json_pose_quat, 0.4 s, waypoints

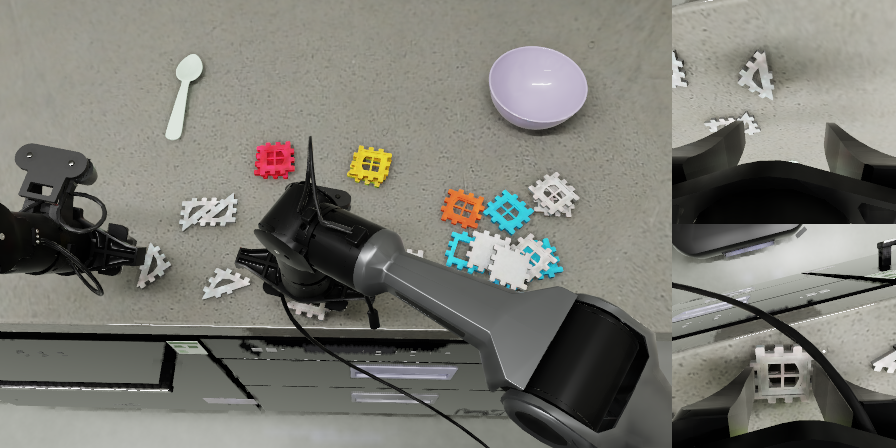R 251 50 26, 8 9 -99, 23 97 10, 47. L 288 299 90, 43 -13 -89, 19 98 -5, 62. Camera 4 -5 715, 45 4 -89, 2 -100 -3
{"right": {"position": [0.251, 0.050, 0.026], "rotation": [0.036, 0.116, 0.991, 0.048], "gripper": 0.047}, "left": {"position": [0.288, 0.299, 0.090], "rotation": [0.228, 0.090, 0.968, -0.046], "gripper": 0.062}}

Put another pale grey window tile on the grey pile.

{"right": {"position": [0.254, 0.049, 0.021], "rotation": [0.042, 0.121, 0.991, 0.046], "gripper": 0.002}, "left": {"rotation": [0.228, 0.089, 0.969, -0.047]}}
